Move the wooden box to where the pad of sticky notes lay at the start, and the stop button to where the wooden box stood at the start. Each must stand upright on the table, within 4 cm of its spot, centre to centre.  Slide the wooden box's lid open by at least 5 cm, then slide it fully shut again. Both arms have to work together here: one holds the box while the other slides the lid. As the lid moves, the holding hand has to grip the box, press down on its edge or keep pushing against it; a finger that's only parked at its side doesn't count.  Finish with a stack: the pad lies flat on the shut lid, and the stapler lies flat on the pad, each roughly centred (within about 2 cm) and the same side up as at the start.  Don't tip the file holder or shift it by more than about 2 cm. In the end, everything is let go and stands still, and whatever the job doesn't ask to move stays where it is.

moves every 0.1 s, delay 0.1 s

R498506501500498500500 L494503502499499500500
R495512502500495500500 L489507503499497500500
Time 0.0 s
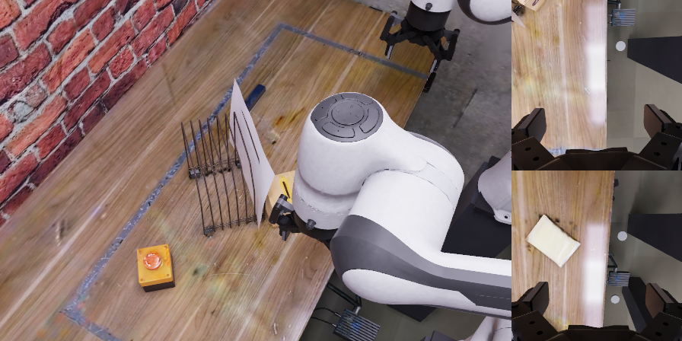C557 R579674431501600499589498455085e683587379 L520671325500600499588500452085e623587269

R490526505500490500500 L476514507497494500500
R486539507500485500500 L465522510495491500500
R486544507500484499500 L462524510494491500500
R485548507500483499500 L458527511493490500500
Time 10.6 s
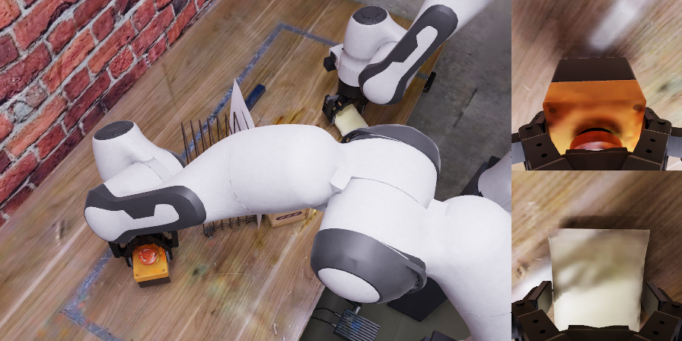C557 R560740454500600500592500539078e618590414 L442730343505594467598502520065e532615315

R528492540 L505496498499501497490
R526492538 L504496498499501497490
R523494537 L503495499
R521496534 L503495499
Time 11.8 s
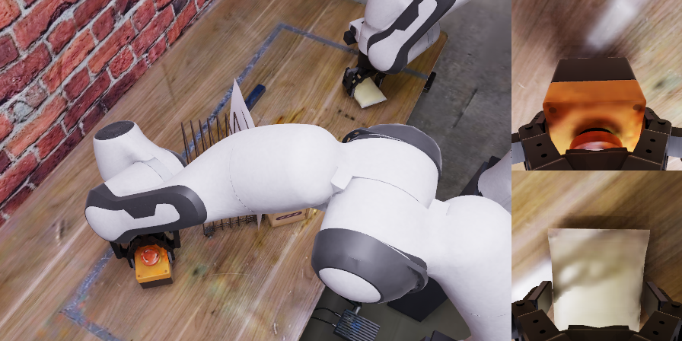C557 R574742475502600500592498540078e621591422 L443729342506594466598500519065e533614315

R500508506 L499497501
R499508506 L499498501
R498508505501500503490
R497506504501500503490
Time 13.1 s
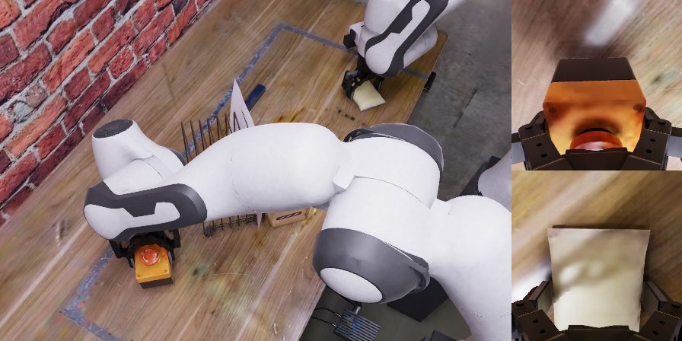C557 R573746476500600500592500540078e619593424 L443728342507594466598500519065e533614315

L499501501
L499501501
L499501501
R500500500500500500514 L499502501
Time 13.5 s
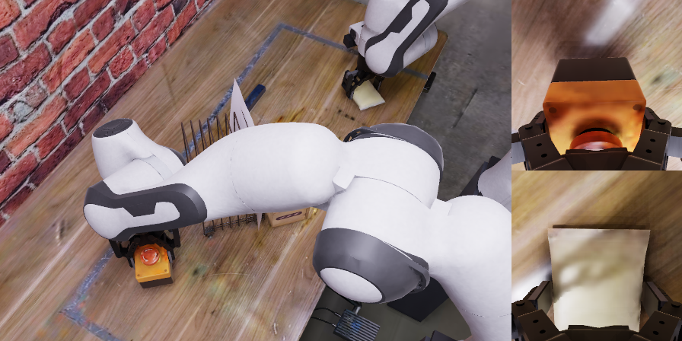C557 R573746476500600500592500540078e619593424 L443728342507594466598500519065e533614315

R501500500500500500507 L499502501
R501500500500500500507 L499502501
L499502501
L499502501
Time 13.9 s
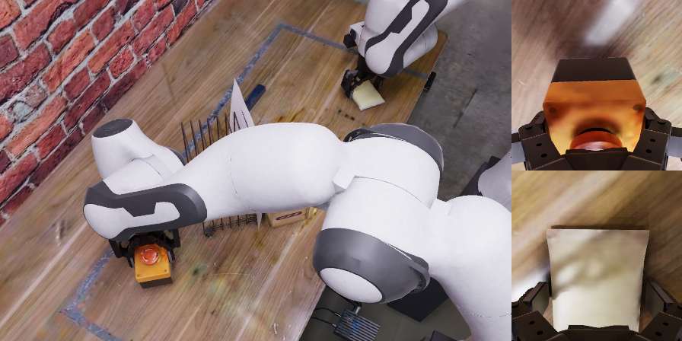C557 R574746477500600500592500540085e619593425 L443728342507594466598500519065e533614315

R499498499 L499502501
R499498499 L500502501
R499498499 L500502501
R499498499 L499502501
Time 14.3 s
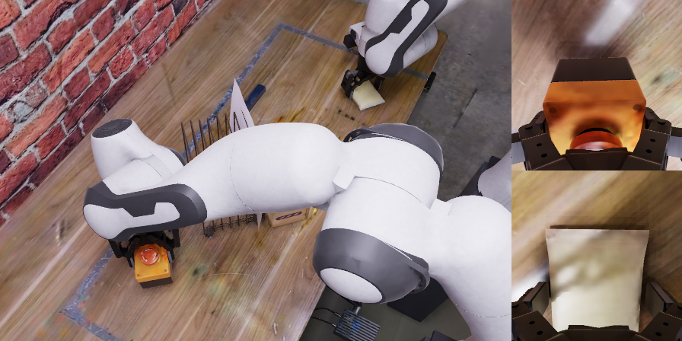C557 R573746477500600500592500540085e619593424 L443728342507594466598500519065e533614315

R500498499 L499502501
R500498499 L499502501
R500493499 L499502501
R500488499 L499502501
R500474499 L500502501
R500460498
R497456485500501500463
R494456472501502500463
R493462460502503500467
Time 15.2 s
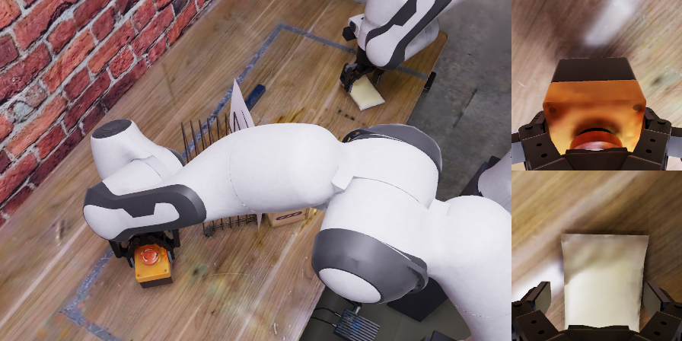C557 R570737477497600501591502541072e623590420 L443729342507594466598499519065e532614315

R493471450503504500475
R494477447503505500484
R494480447503506501493
R498484460503505501500
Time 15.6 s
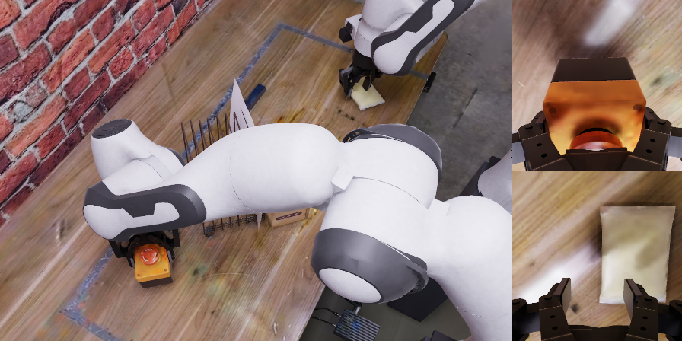C557 R565731463497600504592502539047e628586413 L443729343507594466598499519065e532614315

R496485461504505502500
R494485461504505502500
R491484455504505502500
R494486463504505502500
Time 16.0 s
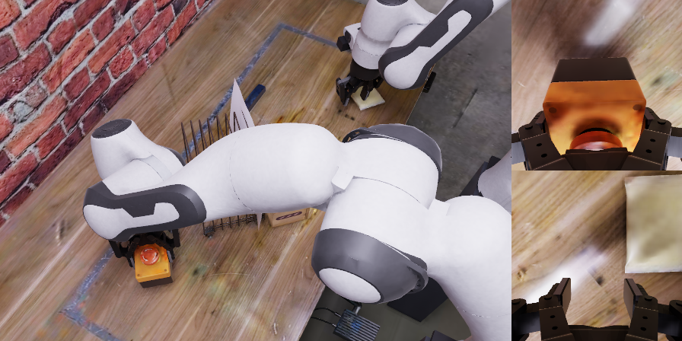C557 R561729453495600507593502536047e631584408 L443729343507594466598499519065e532614315

R494486462504505503500
R494486461504505503500
R492485457504505503500
R495487465504505502500
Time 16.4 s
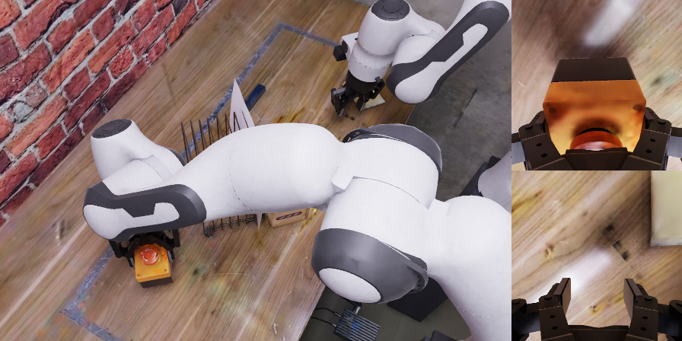C557 R556726442493599510594503534047e633582404 L443729343507594466598499519065e532614315

R495486463503505503500
R494487462503505504500
R493486458503505504500
R496488466503504503500
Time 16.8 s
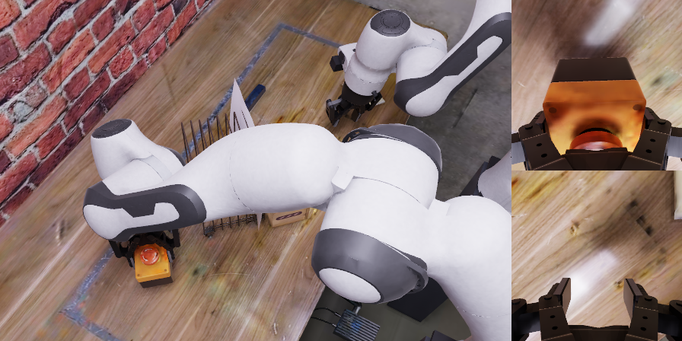C557 R551723431490599512595506531047e635582401 L443729343507594466598499519065e532614315

R495488465503504504500
R494488464503504504500
R492488460503505505500
R495489468502504504500
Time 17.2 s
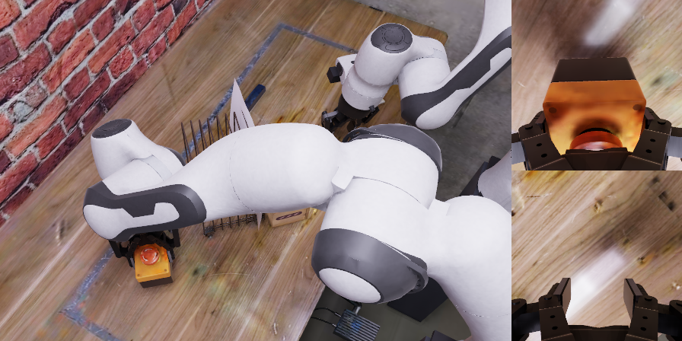C557 R546721418487598514595509530047e636581398 L443729343507594466598499519065e532614315

R494489467502504505500
R492489466501504506500
R490488461501504507500
R493490469501503505500
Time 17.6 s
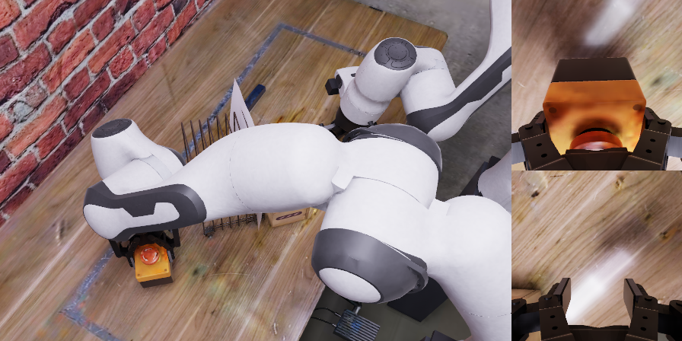C557 R543719409482597514595513528047e637581396 L443729343507594466598499519065e532614315

R492490468501503506500
R489489467501503507500
R486489462500503508500
R489491470500503506500
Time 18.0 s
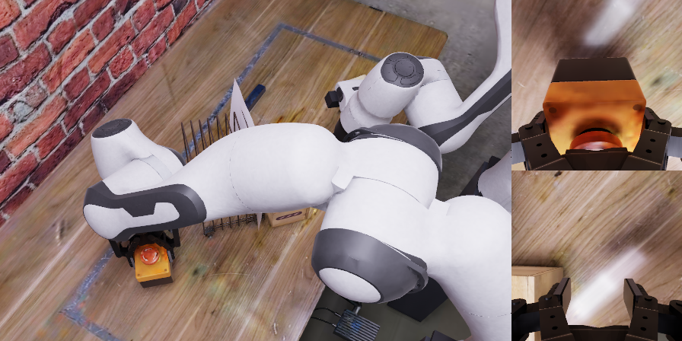C557 R539717398476596513594519528047e637581394 L443729343507594466598499519065e532614315

R488492468500503506500
R486492467500503507500
R484493461499503508500
R487496469499503506500
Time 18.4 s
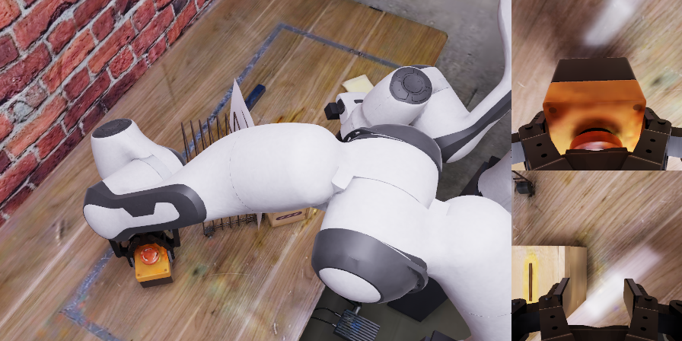C557 R535714388470594513593526528047e637581393 L443729343507594466598499519065e532614315

R488498471498503506500
R488499474498503505500
R488499476498502505500
R489499478499502504500
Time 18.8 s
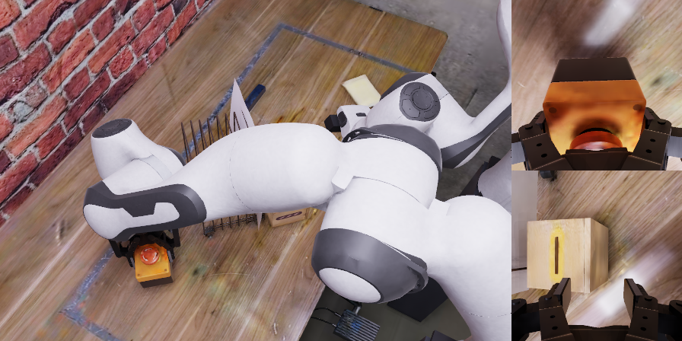C557 R532713379464593511591532527047e635581392 L443729343507594466598499519065e532614315

R490500481499502504500
R492500484499503503500
R494501490499503502500
R495501492
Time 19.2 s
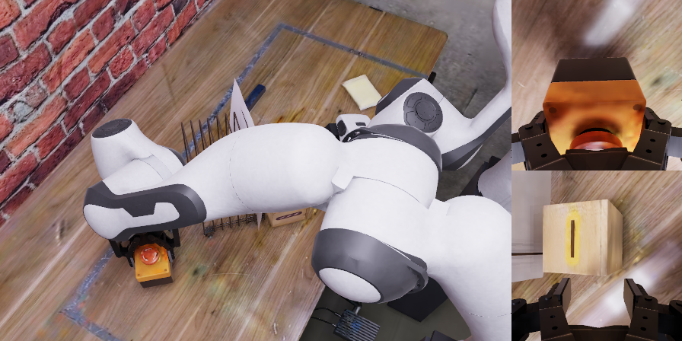C557 R529712374462592510590535526047e633582392 L443729343507594466598499519065e532614315

R495501493500502502500
R495500492
R496500491500502502500
R496500491500502502500
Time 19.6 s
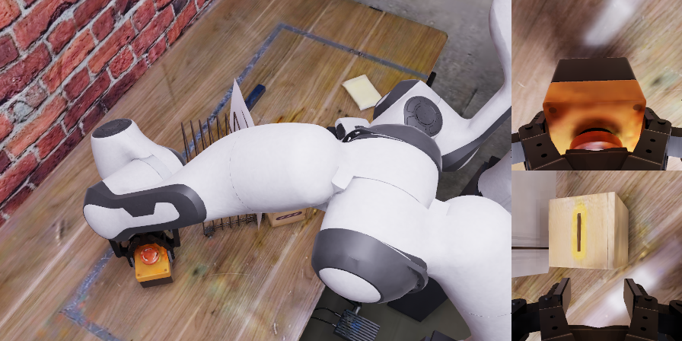C557 R528712372460591509589536526047e632582392 L443729343507594466598499519065e532614315

R497501494
R498501497
R498501500
R499501500
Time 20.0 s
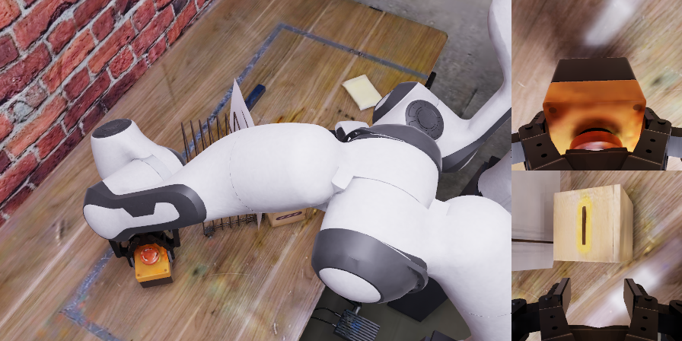C557 R528712370460591509589537526047e632582392 L443729343507594466598499519065e532614315

R499501501
hold
hold
hold
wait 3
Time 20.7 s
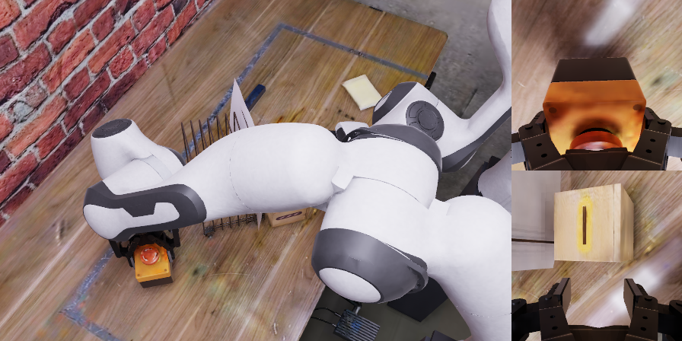C557 R527712370459591509589538525047e631582392 L443729343507594466598499519065e532614315

R499501502
R499500502
R500500502
R500500502
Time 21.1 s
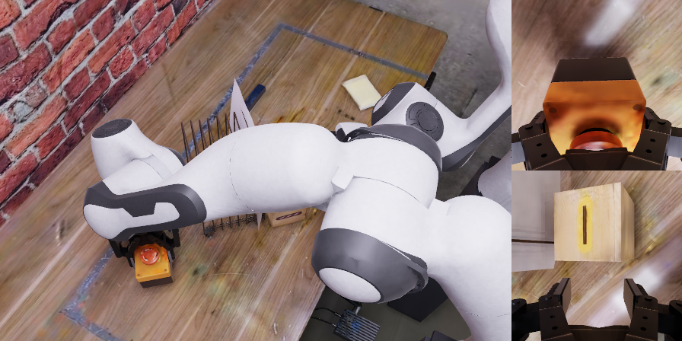C557 R527712370459591509589538525047e631583392 L443729343507594466598499519065e532614315

R501500502
R498507501
R495514500
R489528497
R485538495501499499500
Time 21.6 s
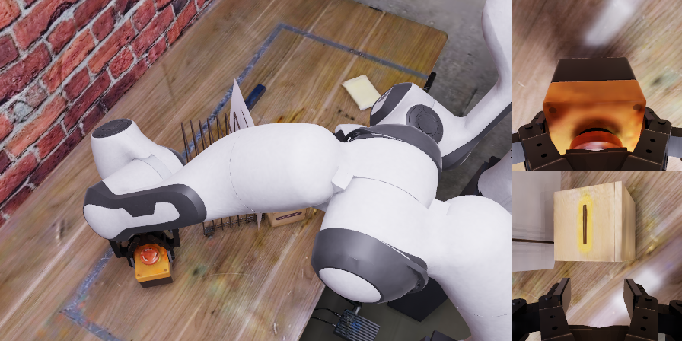C557 R526715370458590510589538525047e627584393 L443729343507594466598500519065e532614315

R483539494
R482543494
R481545493
R484536494
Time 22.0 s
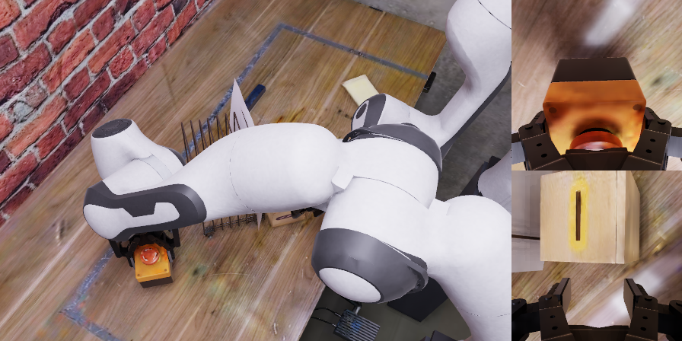C557 R523728368459591510589537526047e614590396 L443729343507594466598500519065e532614315

R486529500
R487523506
R486513514500503501500
R486507518500506501500
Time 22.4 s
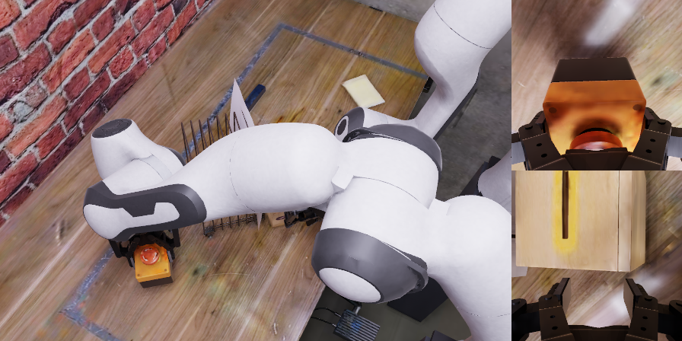C557 R520735369460591510589537526047e606594397 L443729343507594466598500519065e532614315

R486502519500509501500
R487499519500511501500
R488498519500513500500
R489498520500514500500
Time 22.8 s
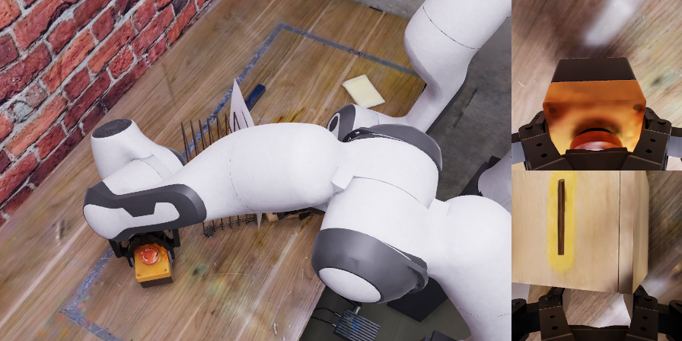C557 R516736375460591514591538517047e604596398 L443729343507594466598500519065e532614315

R490498521500515499500
R491498523500515499500
R492498523500515499500
R493499524500515499500
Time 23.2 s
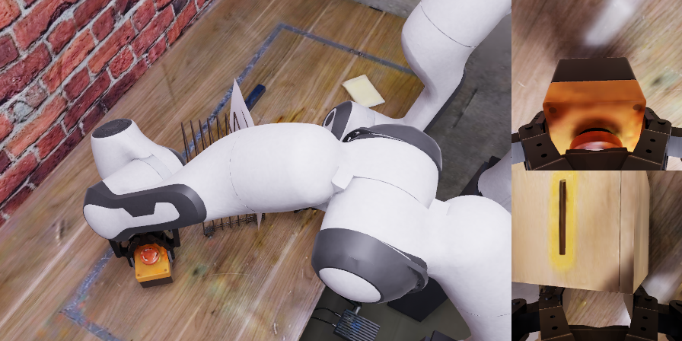C557 R513736380462591519592538504047e604596398 L443729343507594466598500519065e532614315

R494499524500515499500 L502500497
R495499524500515499500 L504500495
R496499524500515500500 L507500493
R496499524499515500500 L508499492
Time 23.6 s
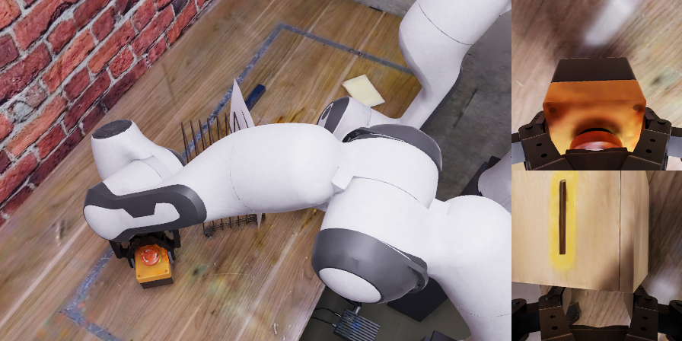C557 R512736387465590525592538491047e603597399 L443729342508594466598499519065e533614315

R498499524499516499500 L514497487
R499499525499516499500 L519494482
R499499525500516499500 L524493477
R500499524500515499500 L526491475
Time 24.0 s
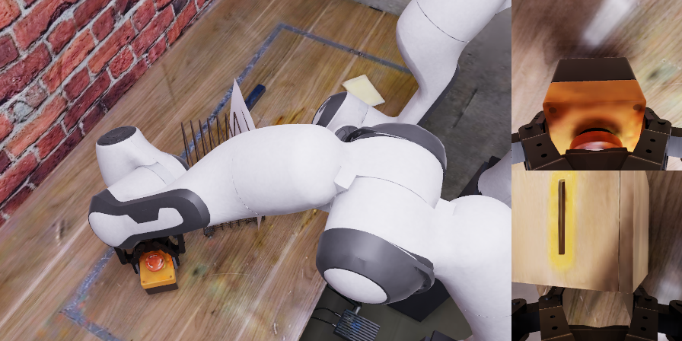C557 R511736394469590529590538478047e603597400 L447730338508593465598499519065e534611313

R501499526499517499500 L532491471
R503498528499518498500 L536491467
R504498530499519498500 L540491464501502502490
R505498530498519497500 L544491464500504502490
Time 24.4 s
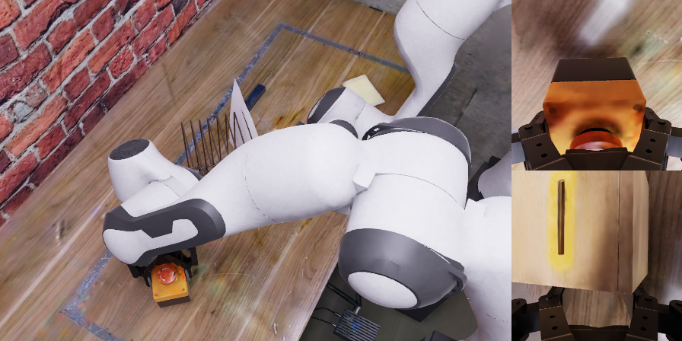C557 R511736403476591534584537461047e603597402 L456730329509594466598498520065e540603309

R507498530497519496500 L546490466500507502490
R508499529497519495500 L548490469500508502490
R510499528497519495500 L551490476501511502490
R511499527497518495500 L552490481501514502490
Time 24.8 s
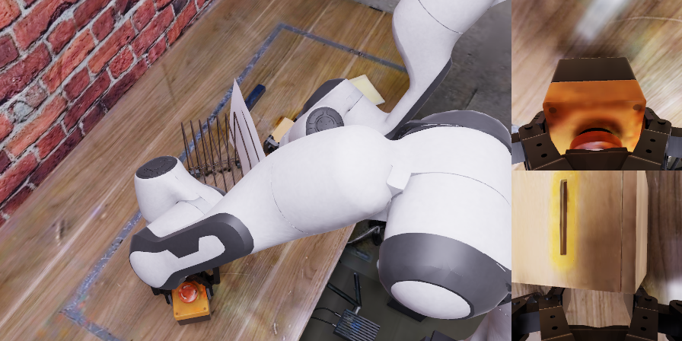C557 R513736411484592536577535446047e603597403 L467730322507593465599499516065e547596305

R512499526496517495500 L553491484501516502490
R515499527495518495500 L553491492501520501490
R517499528495520495500 L554491500501522501490
R516498525495517495500 L546491504501521501490
